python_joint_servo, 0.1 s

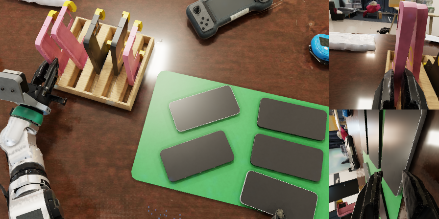R joints 40 -14 13 -31 98 -9 -3, 166 -186 36, 89 -6 -45, -45 4 -89, 24. L joints -33 30 37 62 -14 -27 -47, 376 324 78, 100 -8 2, -9 -100 4, 11. Camera 120 25 705, 31 7 -95, 22 -98 0
right.servo_j([0.703, -0.243, 0.232, -0.538, 1.711, -0.154, -0.047])
right.gripper.move(0.024)
left.servo_j([-0.575, 0.525, 0.643, 1.084, -0.249, -0.465, -0.819])
left.gripper.move(0.011)

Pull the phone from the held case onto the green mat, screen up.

right.servo_j([0.704, -0.243, 0.233, -0.539, 1.711, -0.154, -0.046])
left.servo_j([-0.567, 0.523, 0.637, 1.069, -0.244, -0.454, -0.808])
left.gripper.move(0.000)
